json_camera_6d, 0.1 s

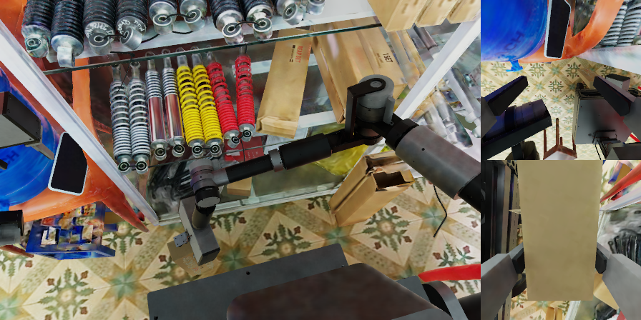R -133 235 870, -23 54 81, -41 -81 42, 52. L -416 -2 609, 3 42 91, 97 -22 7, 82. Camera 1210, 0 -45 -89
{"right": {"position": [-0.133, 0.235, 0.870], "rotation": [-0.880, 0.238, -0.412, -0.414, -0.809, 0.418], "gripper": 0.052}, "left": {"position": [-0.416, -0.002, 0.609], "rotation": [-0.227, -0.881, 0.415, 0.973, -0.217, 0.072], "gripper": 0.082}}

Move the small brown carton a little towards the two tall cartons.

{"right": {"position": [-0.119, 0.220, 0.862], "rotation": [-0.911, 0.158, -0.381, -0.325, -0.845, 0.426], "gripper": 0.041}, "left": {"position": [-0.417, -0.002, 0.609], "rotation": [-0.228, -0.881, 0.416, 0.973, -0.218, 0.071], "gripper": 0.082}}
